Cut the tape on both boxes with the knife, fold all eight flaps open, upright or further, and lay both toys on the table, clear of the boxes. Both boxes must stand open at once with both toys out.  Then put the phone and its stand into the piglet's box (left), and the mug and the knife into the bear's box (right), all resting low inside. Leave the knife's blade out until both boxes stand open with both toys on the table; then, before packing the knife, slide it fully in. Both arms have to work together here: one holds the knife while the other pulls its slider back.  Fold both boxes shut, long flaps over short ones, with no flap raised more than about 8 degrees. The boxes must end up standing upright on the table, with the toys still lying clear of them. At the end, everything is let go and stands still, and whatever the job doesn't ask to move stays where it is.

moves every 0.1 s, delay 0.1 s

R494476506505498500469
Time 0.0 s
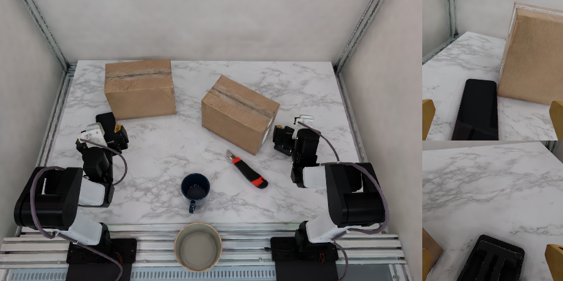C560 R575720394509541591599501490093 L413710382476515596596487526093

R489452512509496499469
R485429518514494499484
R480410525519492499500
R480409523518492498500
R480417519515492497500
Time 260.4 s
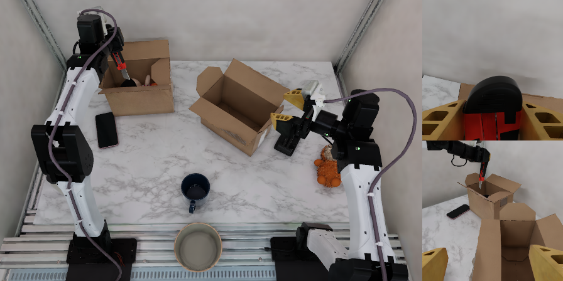C560 R543650366416516552553501585066 L418666444488538592596481520039

L481467487518477480490
L481467486519477481490
L483471486518480483490
L485474487518482485490
L490481490515487489490
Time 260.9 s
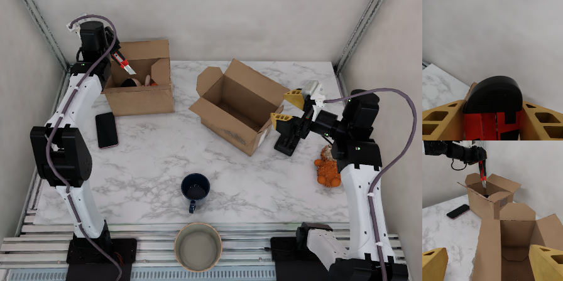C560 R543650366416516552553501585066 L412667441472532590582460540039

L494486492513491493490
L501491495511495496490
L506495497509496498490
L510495498509497499490
L512496499508497499490
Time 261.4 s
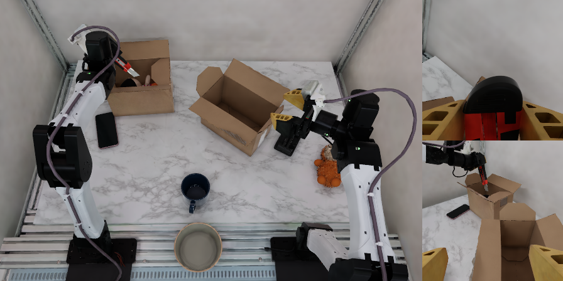C560 R543650366416516552553501585066 L411673440467530589576453544039

L511499500507497499490
L509500500506497499490
L506500501506497499490
L505502501505497500490
L504504501504497500490
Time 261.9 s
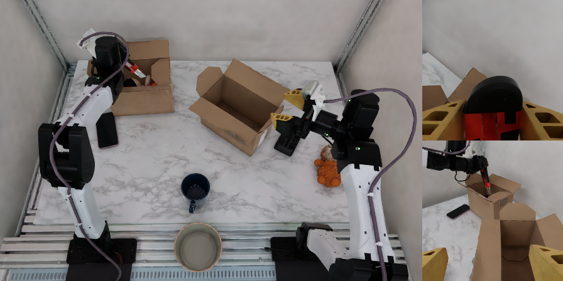C560 R543650366416516552553501585066 L416675440467527590576451542039

L504506501503497500490
L505508502503498500490
L504508502502498500490
L500506502
L497503502
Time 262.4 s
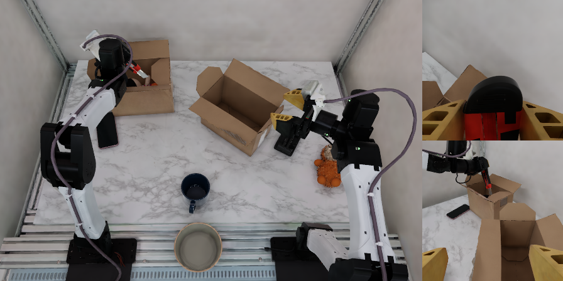C560 R543650366416516552553501585066 L418675440467525591576450541039

L497503502
L497503502
L497503502
L497503502
L497503502
L498503502
L498503502
L498503502
L498503502
L498503501
L499502500
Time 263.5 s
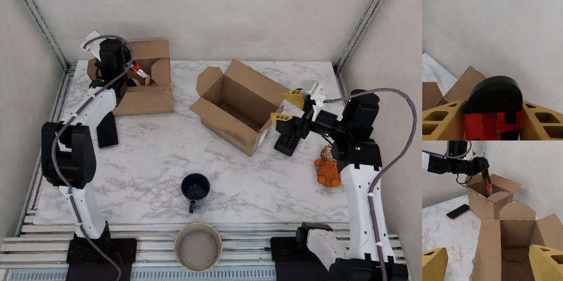C560 R543650366416516552553501585066 L418676440466525591576450542039

hold
L506503500499500500490
L512506501
L517506501
L520505502
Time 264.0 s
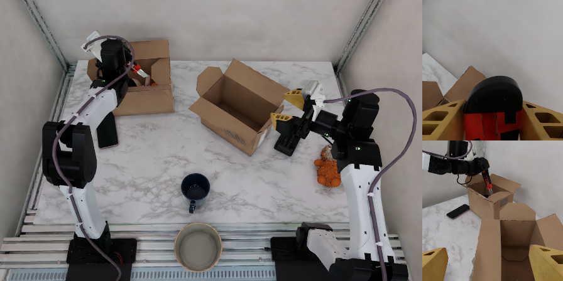C560 R543650366416516552553501585066 L419677440465525590575450543039

L518500502
L515496502
L509486501
L507478501
L505472500
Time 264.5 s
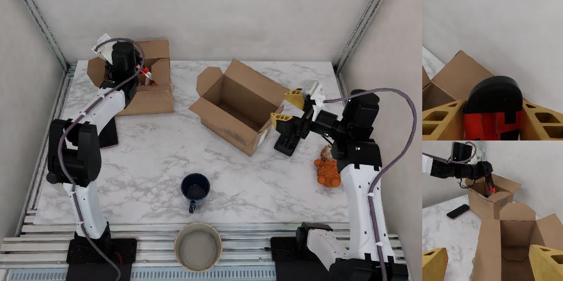C560 R543650366416516552553501585066 L425678441466525590576450543039

L504471499
L507474498
L508476497
L510480498
L511483498497500500490
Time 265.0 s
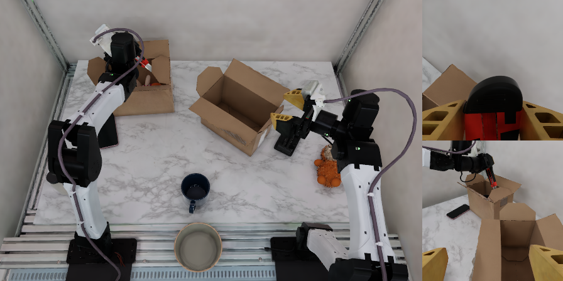C560 R543650366416516552553501585066 L426670442465523591575449542039

L513483498497500500490
L513484498496500500490
L514487499496501500490
L514490499495501501490
L514491498495500501490
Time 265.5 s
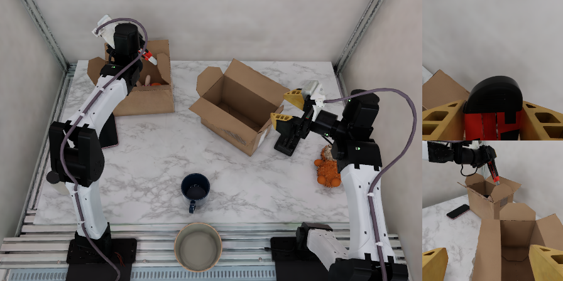C560 R543650366416516552553501585066 L430662443465522591575448542039

L515491498496500501490
L516492498496500501490
L517494498496501500490
L518498499496500500490
L518502498496500501490
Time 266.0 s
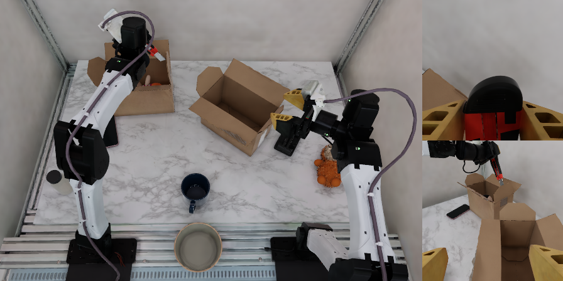C560 R543650366416516552553501585066 L435658443465523591575449542039

L519505499496500501490
L518506498496500501490
L512504498496500501490
L506502497496500501490
L502501497497500501490
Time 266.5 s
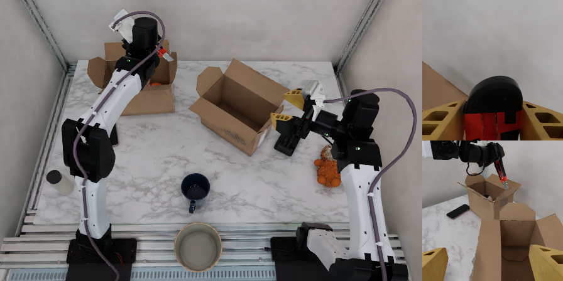C560 R543650366416516552553501585066 L442660444465523591575449542039

L501500498497500501490
L489496497496501502490
L479492496496502502490
L481492495496502503490
L477483494497502502490
L479475491498503502490
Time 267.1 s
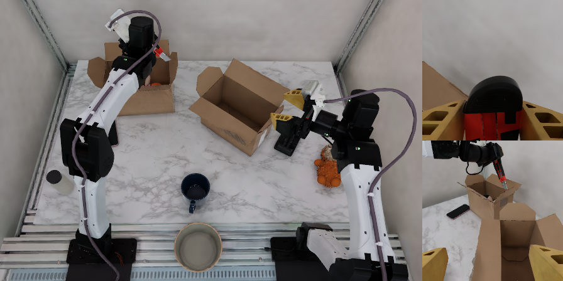C560 R543650366416516552553501585066 L437660445464524590574449544039

L483468490498505502490
L485458490498505502490
L492456489500504502490
L499461488502504501490
L503479489499504502490
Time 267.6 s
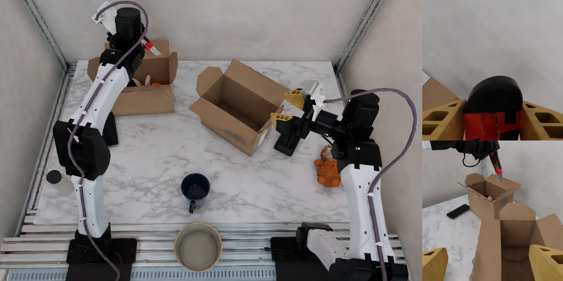C560 R543650366416516552553501585066 L431654445463524590573448544039

L503487489498504502490
L502486489498504502490
L502485489498504502490
L502485489498504502490
L502485489498504502490
L502485489499504502490
L501484489499504502490
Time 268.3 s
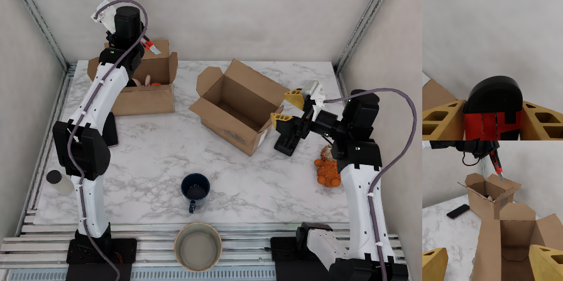C560 R543650366416516552553501585066 L431654445463524590574449544039

L502484490499503502490
L501484490499503502490
L501483490500503502490
L500482490500503501490
L501481490501503501490
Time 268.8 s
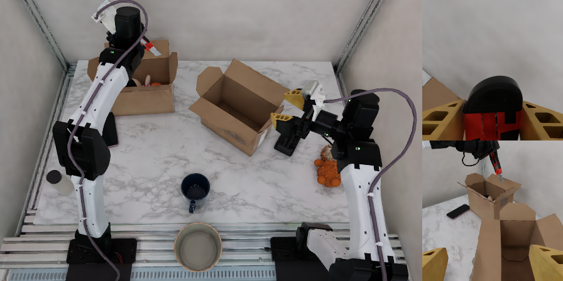C560 R543650366416516552553501585066 L431654445464526590574450544039

L501482490501503501490
L501481490
L501481490
L501481490
L501481490
L501481490
L500482491
L500487493
L500495497
L501502500
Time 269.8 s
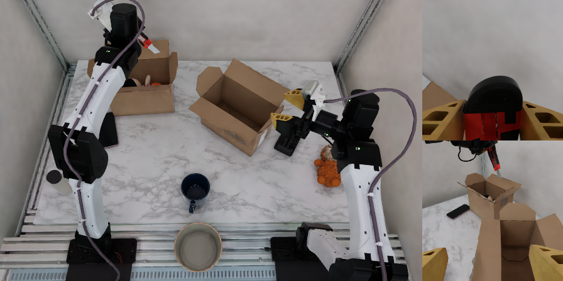C560 R543650366416516552553501585066 L431649442466523591575449542039

L501505501
L501505501
L500505501
L500504501
R491501504496497505514 L511498493498507499490
R482502508492494510514 L523491484498514497490
R481503509492493511508 L524490482498515497490
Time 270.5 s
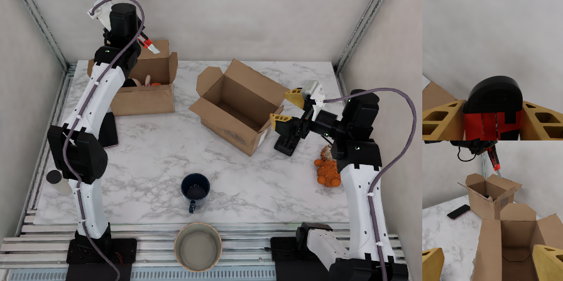C560 R542650366416516551552503585076 L432648442468524592576449540039

R480505510490493513500 L529486477498518497490
R480502509489494514500 L534488476498521497490
R481499507491494513500 L532498480496520498490
R479498505491493513500 L534500479496521497490
R478499504490492513500 L535500477496522497490
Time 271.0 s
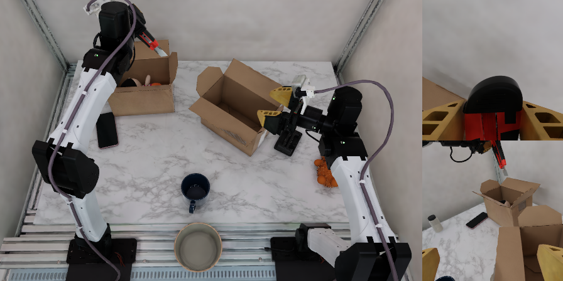C560 R534652369410510543544522587080 L441638432489523597580445523039

R480500503491493512500 L532502479496519497490
R479501501489492512500 L533498475498520497490
R478501499489492513500 L534495472499521497490
R480500498490492511500 L530498475498519497490
R479501496489491511500 L531495474499520497490
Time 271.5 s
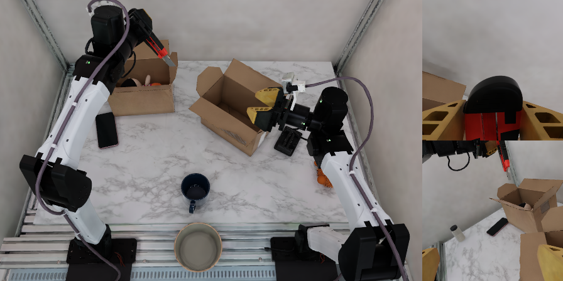C560 R526653370406503534532539586080 L452634423512524596581441505039

R479500495489490511500 L532496471499521496490
R480501494490491510500 L530501474498519497490
R479503491488490510500 L532501471498520497490
R479502489487490511500 L533500469498521497490
R481502489489490509500 L529503473498519497490
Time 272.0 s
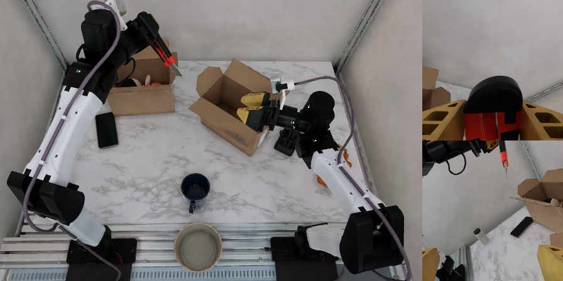C560 R518653367403496524517555582080 L461628412534521592576437486039

R481503487488490509500 L530502470498521497490
R481503484487489509500 L531502468498522497490
R483503484488490508500 L528505472498520498490
R483504482487489508500 L530503469499521498490
R483504480486488508500 L530502467501522497490
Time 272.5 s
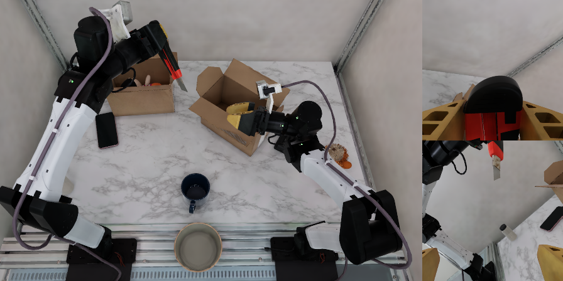C560 R511655361401489511501569573080 L471625399555518582568434469039

R486504482488489507500 L527503472501520497490
R486505479487488507500 L528504470501521497490
R486504476486487507500 L529503468501523496490
R488504479488489506500 L525503475502519497490
R494500489493495504500 L527505472502521497490
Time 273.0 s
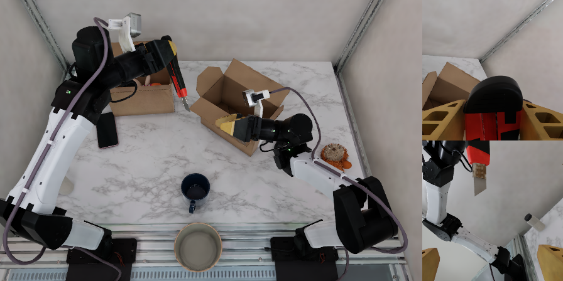C560 R505657354401483498485580559080 L479626387573517567557431455039

R501495499497501503500 L528508470502523496490
R502496502499502502500 L523508476501519497490
R501497502500502502500 L524512475500521497490
R501497502500502502500 L525515474500523496490
R501497502500502502500 L522515478500519497490
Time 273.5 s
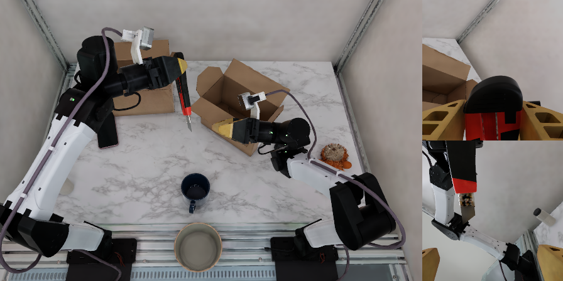C560 R504657352402482496482582555080 L487629376586515549544429445039

R501497502500502502500 L523521479499520497490
R501497502500502502500 L523524480499520497490
R501498502500502502500 L521525482498519497490
R501498502500502502500 L519526485498517498490
R501498502500502502500 L516523489498515498490
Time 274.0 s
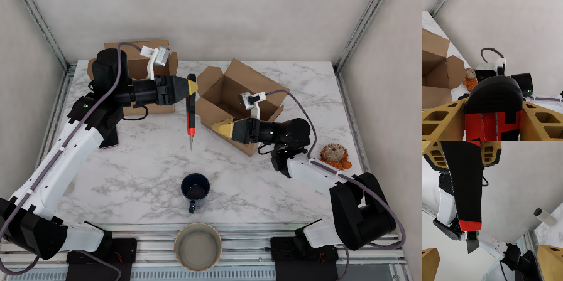C560 R504657352402481495482582555080 L494638368595515529530425441039

R501498502 L515523493498513498490
R501499503 L514524495498512499490
R501499503 L513523498497510499490
R501499503 L512523500497509500490
R501499503 L512524502496508500490
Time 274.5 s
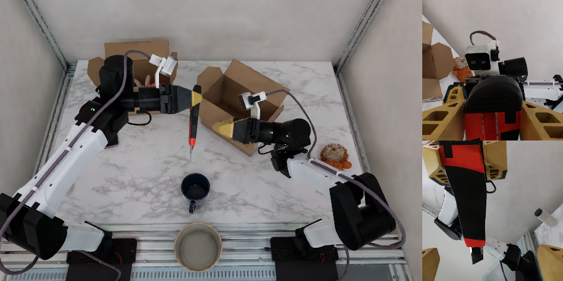C560 R504656352402481495481581555080 L497642363598513517521424439039

R500499503 L512525503496507500490
R500499503 L512526504496506501490
R500500503 L508522507495503501490
R501500503 L505517510495501501490
R501500503 L504516510495501501490
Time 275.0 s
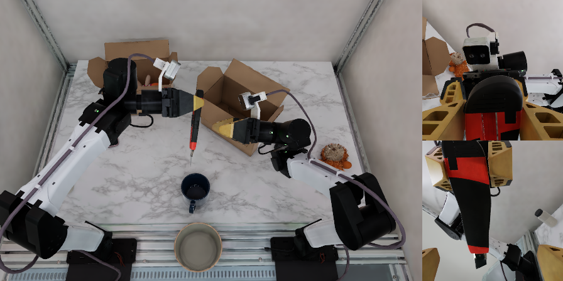C560 R505656352402481495481581555080 L498644362598513513518423439039

R500500503 L505516510495501501490
R500500503 L505516509495501501490
R500501503 L506516509495501501490
R500501503 L506516509495501501490
R500501503 L506516509495501501490
R501500504 L505516509495501501490
R501501504499503501500 L505516509495501501490
R500501503 L505515508495501501490
R500501503 L504514507496501501490
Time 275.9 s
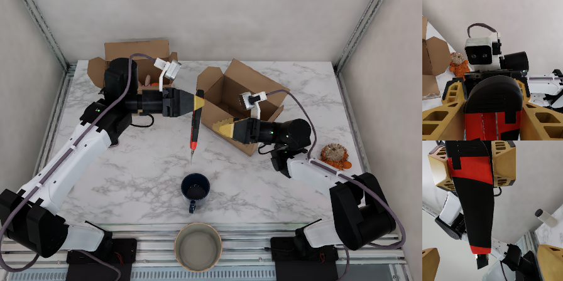C560 R505656352402481495481581555080 L499644363598513513518423439039

R501501504 L504513506496501501490
R501500504 L504513506496501501490
R500501503 L504513506496501501490
R500501503 L504513507496501501490
R500501504 L504513507496501501490
R501500504 L504512505496501501490
R501501504 L503509503497501500490
R501501504 L503507503497501500490
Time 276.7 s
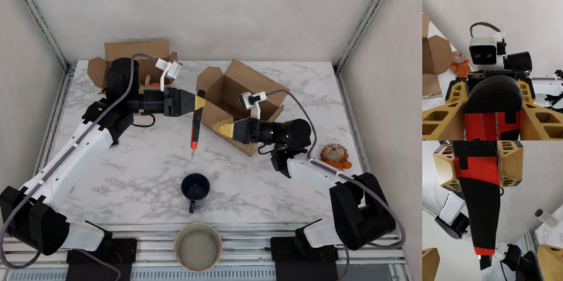C560 R505656352402481495481581555080 L499646364598514513519422440039

R500501503 L502507503497501500490
R500501503 L502507503
R500501503 L502507503
R501501504 L503507502497501500490
R501501504 L503507502497501500490
R501501503 L503507502497501500490
R500501503 L502507503497501500490
R492496503500504502500 L500502501499500501490
R484492503502505503500 L499497499502499501490
R478491503502505503500 L499498499501500501490
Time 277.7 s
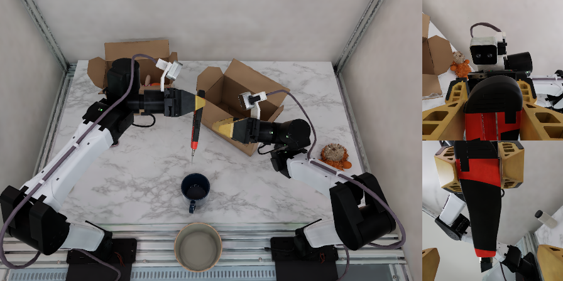C560 R504656351402480496481581555080 L499646364598514513519422440039

R477491506502506503500 L500500500500500500490
R479489510502506502500
R481490511501506502500
R481492512501505501500
R482496511500504500500
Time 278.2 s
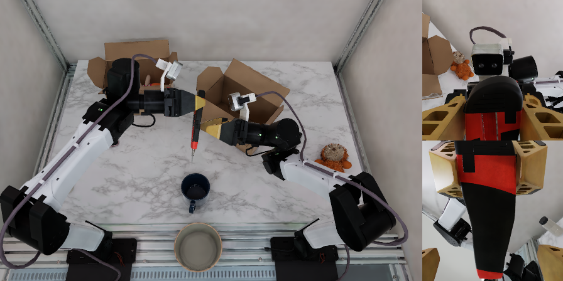C560 R496653350403477497479579557080 L499646364598514513519422440039

R486497511499504499500
R488497509500504500500
R488496509500503500500
R487496507
R489496508
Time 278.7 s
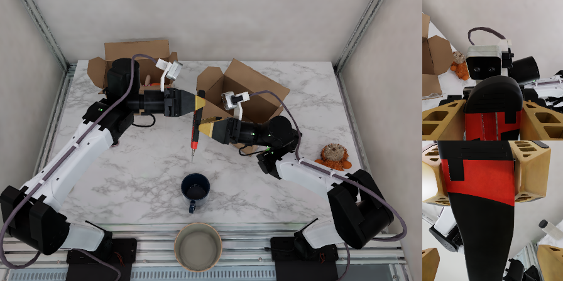C560 R492653351403477499481580557080 L499646364598514513519422440039

R494496506
R498495505
R498495505
R498494504
R499494504
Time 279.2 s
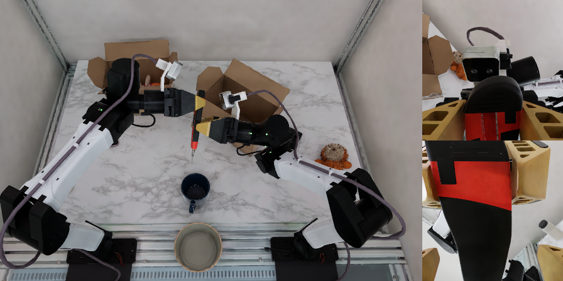C560 R491653351403478499481580557080 L499646364598514513519422440039

R499493504
R499493504
R499493504
R499493504
R499493504
R499493504
R499493504
R499494503
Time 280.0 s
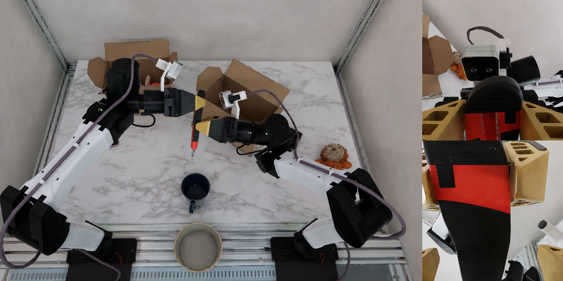C560 R491653351403478500482580557080 L499646364598514513519422440039

R499497501
hold
R500500501501500500460
R500501501501500500460
R500501501501500500460
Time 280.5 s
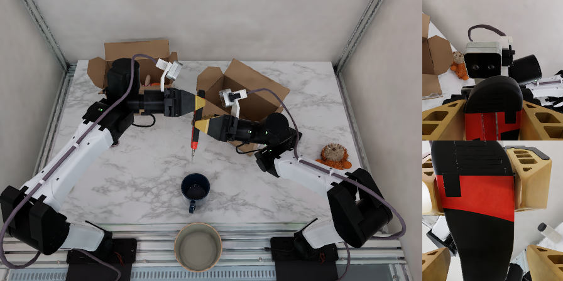C560 R491652352403477500482580558051 L499646364598514513519422440039

R500501500500500500460
R500502500500499500465
R500502501500500500466
R500502501500500500466
R500502500
R500502500
R500502500
R500502500
R500502500
R500502500
hold
hold
hold
R500502500
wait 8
